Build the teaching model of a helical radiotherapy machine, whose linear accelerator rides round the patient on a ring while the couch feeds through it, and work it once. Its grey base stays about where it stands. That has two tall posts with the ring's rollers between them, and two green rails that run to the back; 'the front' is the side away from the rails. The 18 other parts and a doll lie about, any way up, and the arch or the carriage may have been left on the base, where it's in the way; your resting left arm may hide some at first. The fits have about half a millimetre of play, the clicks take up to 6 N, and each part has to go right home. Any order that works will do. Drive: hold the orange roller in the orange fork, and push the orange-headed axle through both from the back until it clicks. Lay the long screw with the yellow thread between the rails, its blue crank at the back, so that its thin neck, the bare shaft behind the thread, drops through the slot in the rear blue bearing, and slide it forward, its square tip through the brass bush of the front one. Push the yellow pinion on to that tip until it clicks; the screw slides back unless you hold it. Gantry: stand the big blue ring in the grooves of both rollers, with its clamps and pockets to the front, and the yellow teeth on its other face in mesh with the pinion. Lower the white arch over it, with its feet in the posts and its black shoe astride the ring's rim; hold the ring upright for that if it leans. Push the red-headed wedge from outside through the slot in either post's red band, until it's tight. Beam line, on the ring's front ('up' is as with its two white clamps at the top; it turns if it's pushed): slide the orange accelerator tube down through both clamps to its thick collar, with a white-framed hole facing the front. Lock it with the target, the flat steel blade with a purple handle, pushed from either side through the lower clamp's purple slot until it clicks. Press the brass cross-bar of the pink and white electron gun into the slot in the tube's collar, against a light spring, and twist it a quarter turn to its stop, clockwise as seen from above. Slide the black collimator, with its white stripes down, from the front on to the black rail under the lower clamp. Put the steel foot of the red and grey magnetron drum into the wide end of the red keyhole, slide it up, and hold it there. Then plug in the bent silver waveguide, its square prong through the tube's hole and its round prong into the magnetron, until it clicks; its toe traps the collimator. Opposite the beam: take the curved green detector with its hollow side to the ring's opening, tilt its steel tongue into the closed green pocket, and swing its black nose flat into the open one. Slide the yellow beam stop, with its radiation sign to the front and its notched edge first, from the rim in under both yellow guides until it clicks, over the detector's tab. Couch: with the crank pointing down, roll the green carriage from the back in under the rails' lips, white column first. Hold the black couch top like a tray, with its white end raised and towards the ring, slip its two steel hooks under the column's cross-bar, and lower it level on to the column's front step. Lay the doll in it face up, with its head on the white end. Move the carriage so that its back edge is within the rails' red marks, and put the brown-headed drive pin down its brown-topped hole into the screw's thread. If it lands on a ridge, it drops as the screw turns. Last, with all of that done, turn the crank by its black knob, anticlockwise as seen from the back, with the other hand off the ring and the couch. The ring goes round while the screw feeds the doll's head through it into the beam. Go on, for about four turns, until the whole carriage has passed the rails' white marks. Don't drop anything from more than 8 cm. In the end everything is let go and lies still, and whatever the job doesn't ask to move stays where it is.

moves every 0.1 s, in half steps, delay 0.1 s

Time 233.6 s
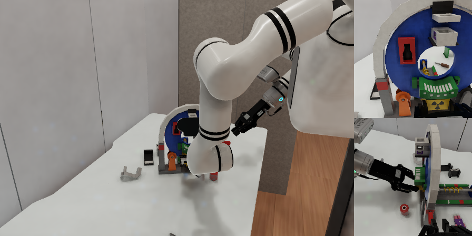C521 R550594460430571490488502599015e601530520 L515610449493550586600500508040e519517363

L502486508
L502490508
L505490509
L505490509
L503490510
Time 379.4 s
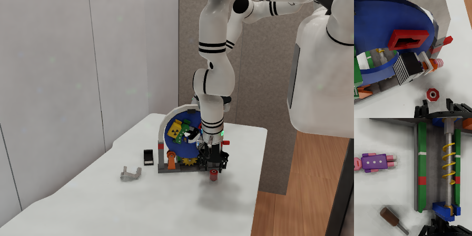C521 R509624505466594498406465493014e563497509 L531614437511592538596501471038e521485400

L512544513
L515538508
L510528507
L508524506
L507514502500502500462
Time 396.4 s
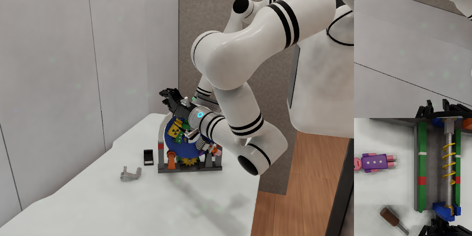C521 R509624505466594498406465493014e563497509 L492553433440493580531590531024e518514357

L475516476517478470500
L477522477519478470500
L477524477517480470500
L480528481517480470500
L480530481517480472500e516522483
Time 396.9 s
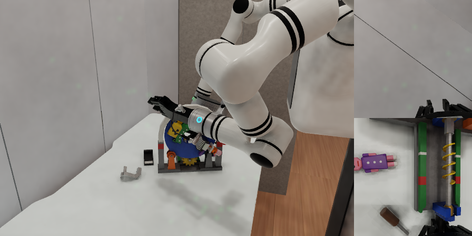C521 R509624505466594498406465493014e563497509 L485557427425499566544574551024e520518354

L482536482519480470500e518524484
L482542480519480470500
L484544486519482470500
L485544490519482470500
L485546492519482472500
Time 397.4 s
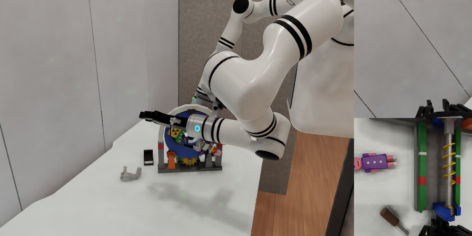C521 R509624505466594498406465493014e563497509 L479566423416509553549551571024e523523352

L488550495521482471500
L489554497521484471500
L489554499521484471500
L490554501519484472500
L493556504521484471500e520524498
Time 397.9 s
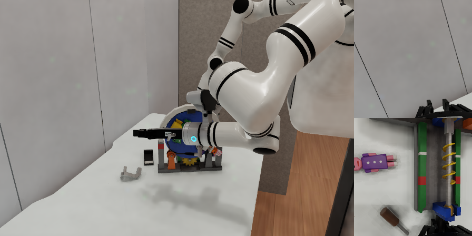C521 R509624505466594498406465493014e563497509 L475578422412521542547524585024e527527353

L494558508521484471500e523526500
L494562508520482469500
L494560514523484471500
L495560518523484473500
L497562519521484471500
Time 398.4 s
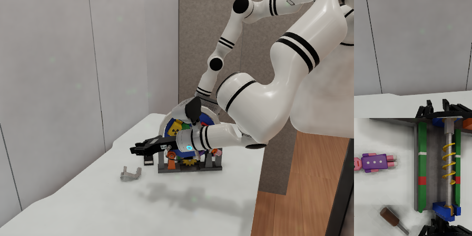C521 R509624505466594498406465493014e563497509 L472590424413533535537498593024e530531355

L499560525523486471500
L499558532523486473500e520522519
L497558532523486473500e523522523
L503560532523486471500
L504552528518488476500
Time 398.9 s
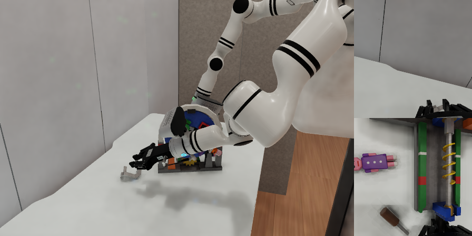C521 R509624505466594498406465493014e563497509 L470604430418547532520471594024e534536360

L504536528514492484500
L505530526513494486500
L506524521511494487500
L507520519509494489500
L505516517508496492500
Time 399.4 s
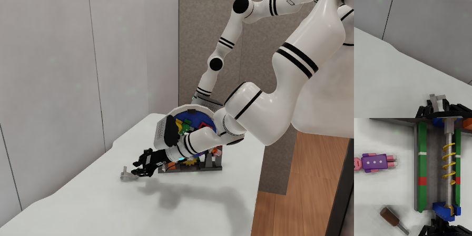C521 R509624505466594498406465493014e563497509 L469612435422554531507458590024e535537365

L504514515506498492500
L506512513506496492500
L506512513508496492500
L508514514508498492500
L505510511505498495500
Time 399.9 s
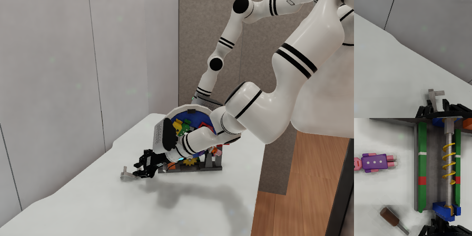C521 R509624505466594498406465493014e563497509 L470615438425557533502452588024e536538367

L504506507
L504502507
L503502503
L505502503
L505502503
L502502501
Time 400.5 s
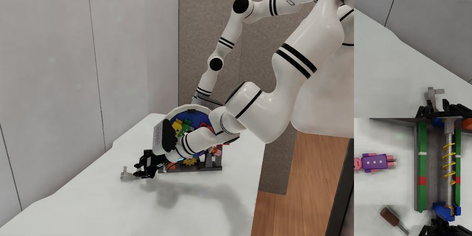C521 R509624505466594498406465493014e563497509 L470616438425558532501452588024e536538368

hold
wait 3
L495508504
L487514506500498500500
L482514509
L485512513
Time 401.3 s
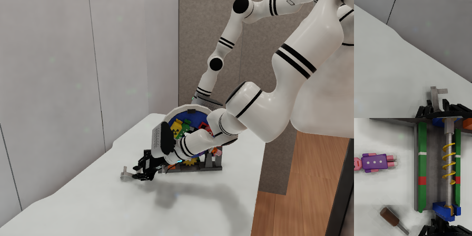C521 R509624505466594498406465493014e563497509 L468619439425558532499452587024e537538370

L487510512
L487508512
L488506510
L488504510
L490504509
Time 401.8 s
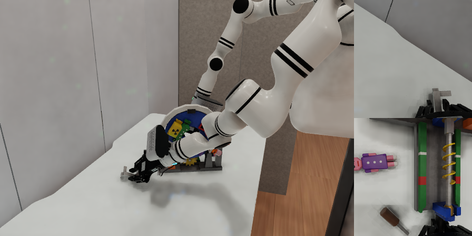C521 R509624505466594498406465493014e563497509 L465621440425558531499452588024e538538375

L492502508
L495500505501500502477
L497498505501500502477e494494510
L501498504501500502488e491492507
L499498502500500500490
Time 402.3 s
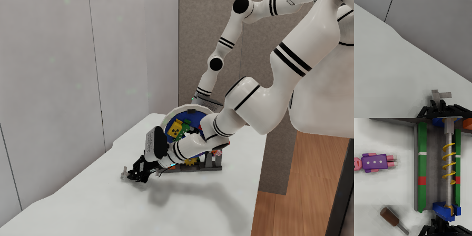C521 R510624505466594498406465493014e563497509 L464622441425558532499451587012e538538377

L498498501500500500490
L498498499500502500490
L498492499
L497486497
L498468499
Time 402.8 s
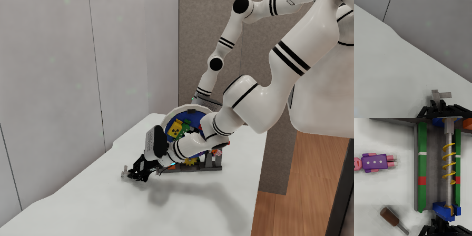C521 R510624505466594498406465493014e563497509 L464621442425558532500451587012e536537376

L497454497
L495446495
L494446493
L495466495e493496481
L495486497e504504493
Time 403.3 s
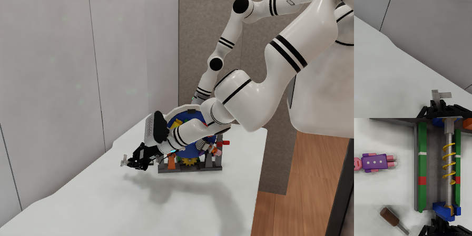C521 R510624505466594498406465493014e563497509 L464609442425557532500451587012e531533370

L503504495
L505504503
L505502505
L503502503
hold
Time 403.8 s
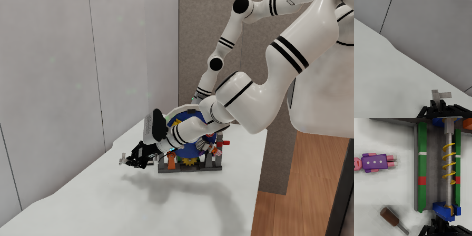C521 R510624505466594498406465493014e563497509 L464609441425558532500451587012e532534368

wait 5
L517482495506498498490
L533466491512498497490
L545464481523498492490
L548468472530498489490
L553474468534498486490e542518405
L558480471533498484490e556520410
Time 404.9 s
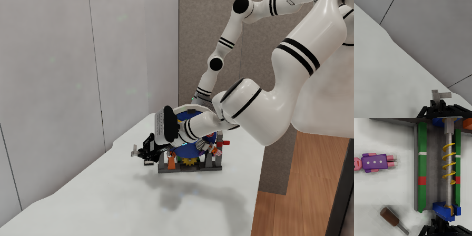C521 R510624505466594498406465493014e563497509 L475601441429555543496435576012e534535356

L562486470532496483490
L563488474532498481490
L561490474532498481490
L563492474530498481490e577506433
L564494476529500479490
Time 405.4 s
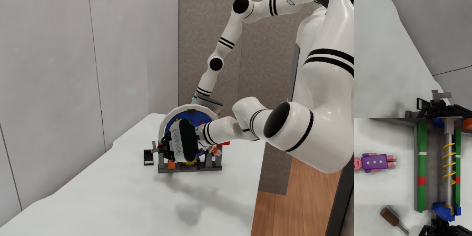C521 R510624505466594498406465493014e563497509 L491597437437550559483417553012e548537338

L564496478531500477490
L560500477529500477490
L561502479527500478490
L557504482523502479490
L553506487521502478490
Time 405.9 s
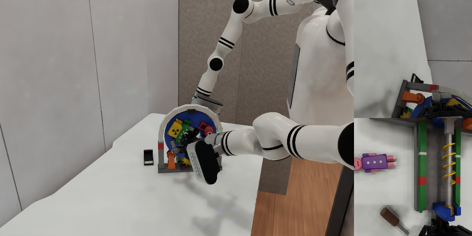C521 R510624505466594498406465493014e563497509 L506594434447543573467410529012e568538327

L547504491521502478490
L545504491521502479490e571502509
L548506493523502477490
L550504494527500470490
L547504497527504470490
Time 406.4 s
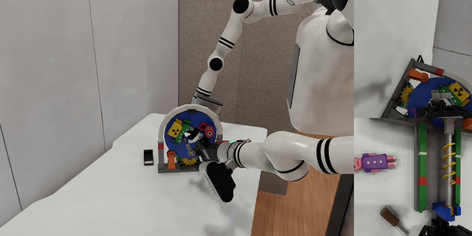C521 R510624505466594498406465493014e563497509 L520595432458536583448415511012e584538328

L545506498525504470490
L538508502523506471490
L537508504522506469490
L525508508522508469490
L522506512522508469490
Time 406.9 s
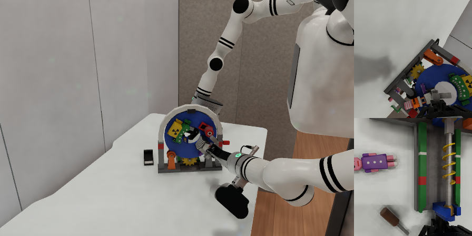C521 R510624505466594498406466493014e563497509 L529597433471529591428431499012e584539329

L512506520518508474490
L507506523515508479490
L503504520512506484490
L499502517506502492490
L497498518
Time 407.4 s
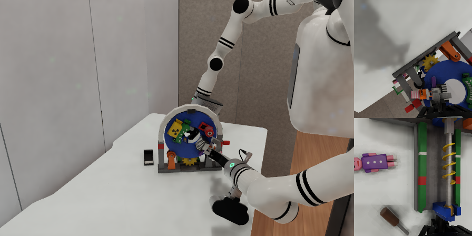C521 R510624505466594498406466493014e563497509 L532599437481521596416447495012e576542333

L496500516e487502504
L498500515501502498490e485502504
L495502512
L497502505
hold
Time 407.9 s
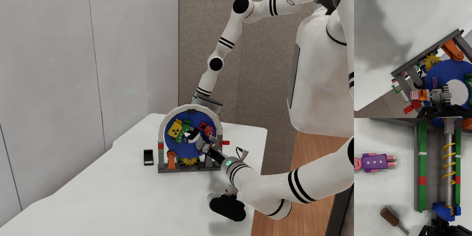C521 R510624505466594498406466493014e563497509 L531599440482520596415448495012e573543335

hold
hold
L502502506
L501502510
L501500512
L499500511
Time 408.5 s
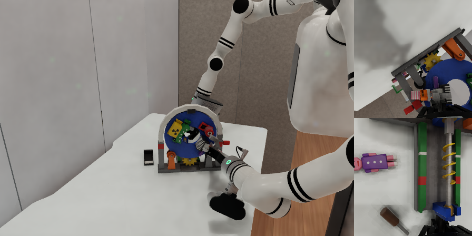C521 R510624505466594498406466493014e563497509 L531599442482521596415448495012e573544336

L498500509
L498498509
L499500504
hold
hold
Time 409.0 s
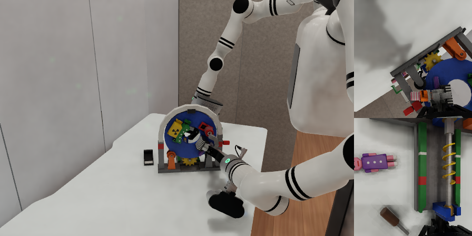C521 R510624505466594498406466493014e563497509 L531599443482521596415448495012e573544337

hold
L500500508499498498490
L500500515
L499498513
L501498510
L500498515
L499498513
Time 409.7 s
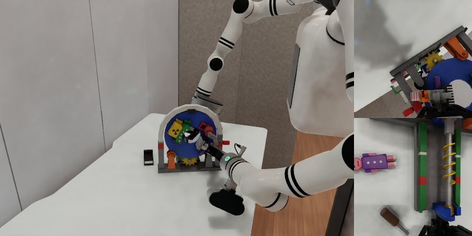C521 R510624505466594498406466493014e563497509 L531599446481521596414449495011e573545337

L501496512
L501494512
L501494510
L502496506
hold
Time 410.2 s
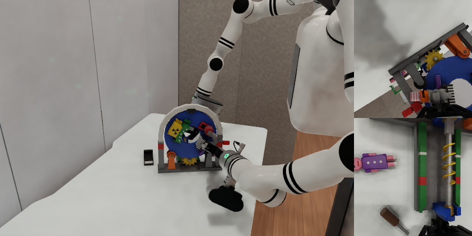C521 R510624505466594498406466493014e563497509 L531599448481521596414449495011e573545338

hold
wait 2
R500500500500500500514 L502498501500502500514
R500500500500500500507 L502500501500502500509
R500500500500500500505 L500500500501500502507
L496504495
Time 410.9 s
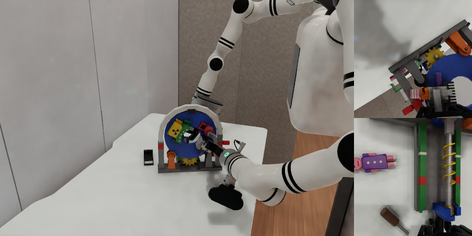C521 R510624505466594498406466493022e563496509 L531598449482521596414449495020e573545338

hold
hold
hold
R504488499 L502498485
R508478500 L505494472
R501480502 L502496477
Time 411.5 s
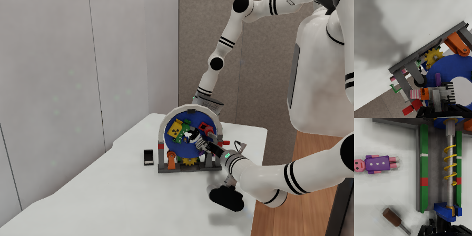C521 R511622504466594497406466493021e562495510 L532598446482520596415448495020e574545337

R501480504 L502498479
R505478503 L503496481
R503478503 L502498479
R499480502 L501496483
R501482504 L502496485
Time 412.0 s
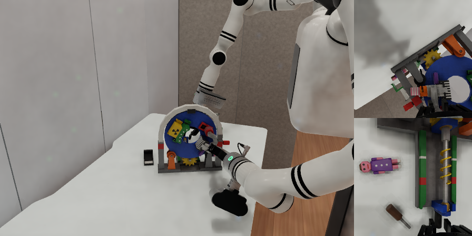C521 R512618504466594497406466493021e562489510 L532597442482521596414448495020e575543334

R502482501 L502496485
R501482502 L501498483
R501484502 L500498485
R499490502 L500500492
R499496502
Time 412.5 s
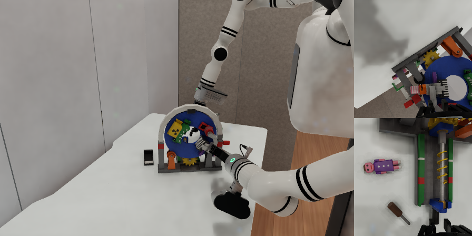C521 R513615505466594497406466493021e562486510 L533596439482521596414449495020e576542332

Le492496494
Le492496494
hold
hold
hold
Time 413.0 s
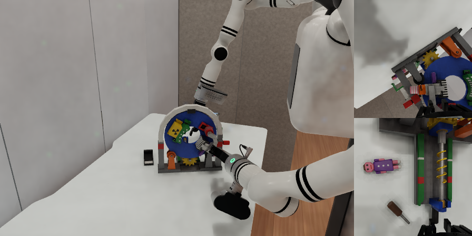C521 R513614505466594498406466493021e562486510 L533596439481521596414449494020e575541331

hold
hold
hold
R488484480502484506500
R478470460503468510500
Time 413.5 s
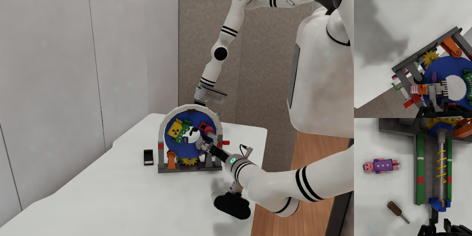C521 R513614504465594497407465491021e562485510 L533596439481521596414449495020e575541331

R469466450504462513500
R467468455504464515500
R469474455507464517500
R467476457509466516500
R469480457509464516500
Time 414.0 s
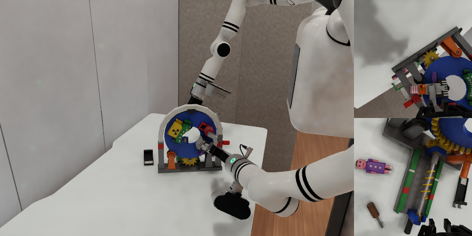C521 R505606492455589489421455459021e562482509 L533596439481521596414448495020e575541331

R467480455509464518500
R471484463512466520500
R472486460514466519500
R470486461516468518500
R469488463516468518500
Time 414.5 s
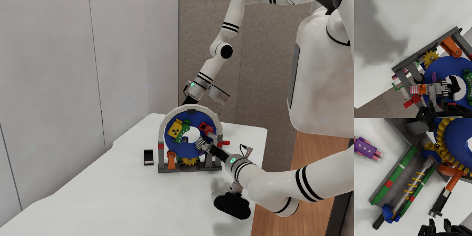C521 R498602485446583484443450435021e559481504 L533596439481521596414448495020e575541331

R469492465518470518500
R470496473520470519500
R470498475522472519500
R471500479524472518500
R474506482525474516500
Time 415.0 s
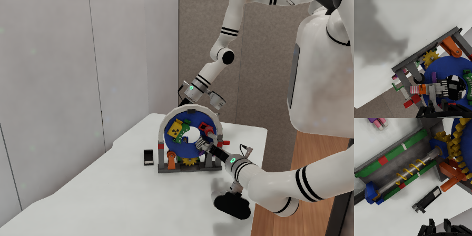C521 R490600480437576484470458415021e554484493 L533596439481521596414448495020e575541331

R475510484525474516500
R478518489527476513500
R479524493529476513500
R481532497530476510500
R483538499531478508500
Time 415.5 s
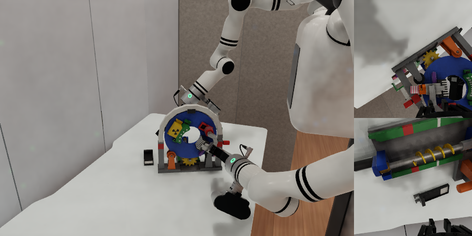C521 R484604480431571489494479402021e552491482 L533596439481521596414448495020e575541331

R489540499524482506500
R495536495517486501500
R496530501515490500500
R496524501511494501500
R498522499508494500500
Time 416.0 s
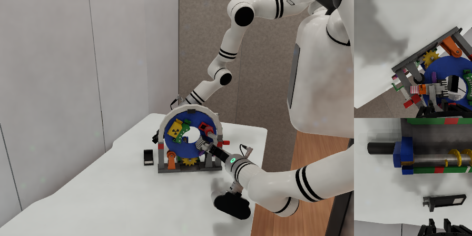C521 R481611481429570493508498400021e552500475 L533596439481521596414448495020e575541331

R501516498
R498512499504498499500
R498514501506498500500
R496516501506496500500e504514513
R500518500504496499500e503512520
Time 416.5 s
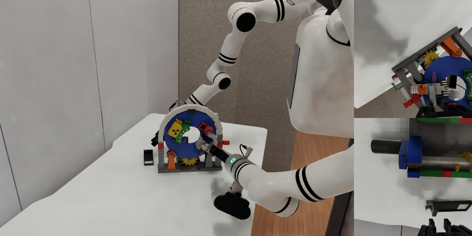C521 R480614481429570495511504401021e553503474 L533596439481521596414448495020e575541331

R498508507
R499504504
hold
hold
hold
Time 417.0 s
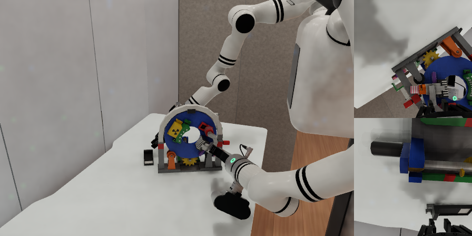C521 R480616482429570495512505401021e554506476 L533596439481521596414448495020e575541331

hold
R493506498
R484512496
R482516495
R486518496
R488516495
R491514496
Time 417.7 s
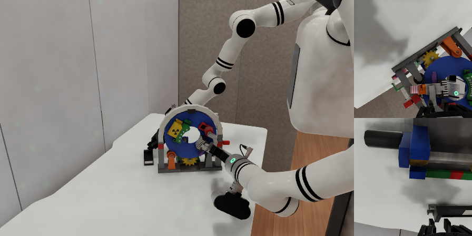C521 R476618482429570495512505401021e555509477 L533596439481521596414448495020e575541331

R493514496
R493514498
R495512497e507514517
R495508497e507510517
R495506505
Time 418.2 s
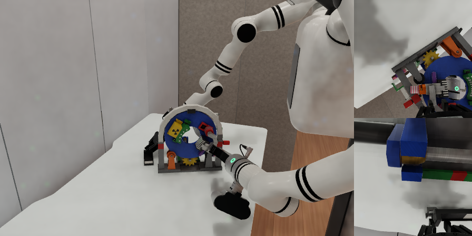C521 R474621480429570495512505401021e557513479 L533596439481521596414448495020e575541331

R493506504
R496504501500500500479
R501504498500500500479
R501502498500500500490
R501502498500500500493
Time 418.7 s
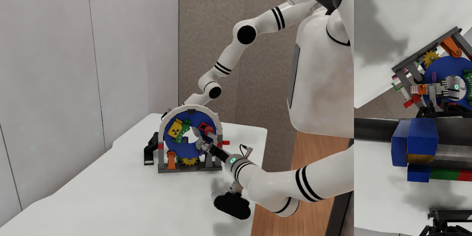C521 R472622481429570495512505401008e557515481 L533596439481521596414448495020e575541331

R501502498500500500493
R501502498500500500493
R501494498
R501486498
R498468501
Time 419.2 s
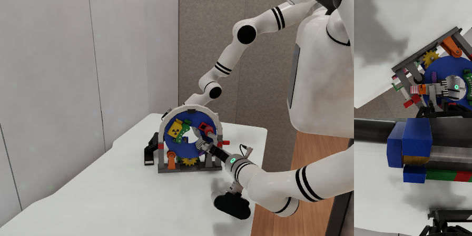C521 R473622481429570495512505401008e557513480 L533596439481521596414448495020e575541331

R493448504
R491438505e478434504
R490436503e483436505
R491458507
R491480505
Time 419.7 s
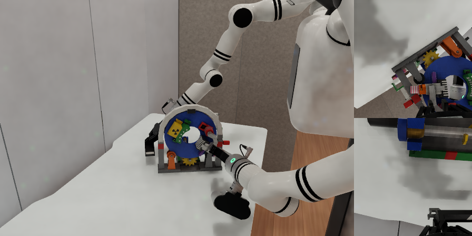C521 R473610481429570495512506401008e553501480 L533596439481521596414448495020e575541331

R496496501
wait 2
R526488509496502499493
R554478516493504498493
R542480517496504499493
R536476517494506502493
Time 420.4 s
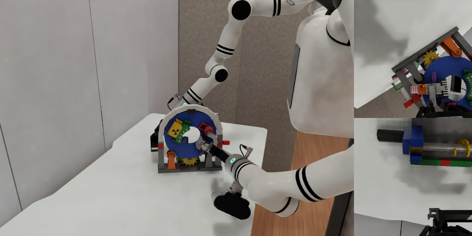C521 R480608482430571494511502401008e552496482 L533596439481521596414448495020e575541331

R551472519494506502493
R567474523494508500493
R540478516496506501493
R540482518497506503493
R553480518495508504492
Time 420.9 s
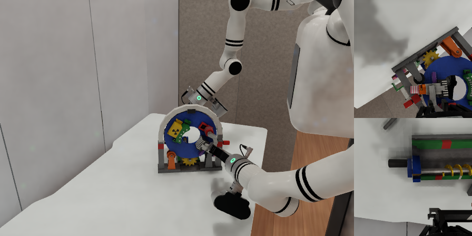C521 R492603486429571494506497400009e552490485 L533596439481521596414448495020e575541331

R571486524494512500493
R547488518496508501493
R547492518498508501492
R557492519499512502493
R575498524498514501493
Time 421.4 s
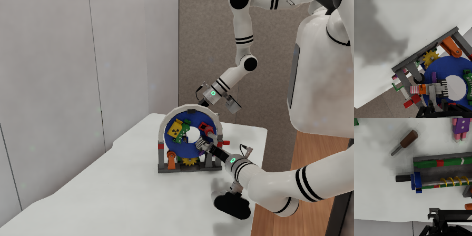C521 R507600490428569497498494400009e553490489 L533596439481521596414448495020e575541331

R550498517498510501492
R550504517498510499493
R557502519501512502492
R577510524502514499492
R554508514499510498492
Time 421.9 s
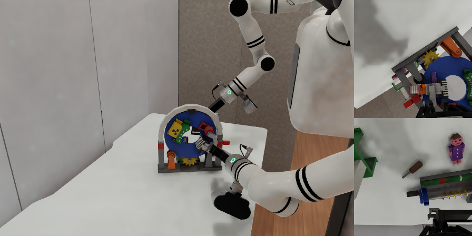C521 R522600494427568504488493401009e555496494 L533596439481521596414448495020e575541331

R552512516499510498493
R558512521502514501492
R577522524503516497492
R554516514501510498492
R550520515501510498492
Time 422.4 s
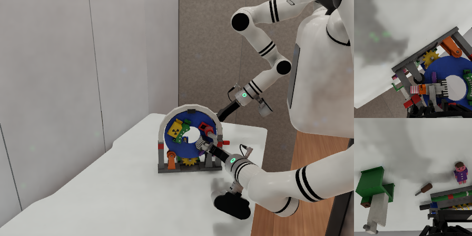C521 R534603498428569511479494402009e558506497 L533596439481521596414448495020e575541331

R557524519504514499492
R571532522505516496492e529564500
R547522514503510497492
R545524512503508497492
R551528519506512498492
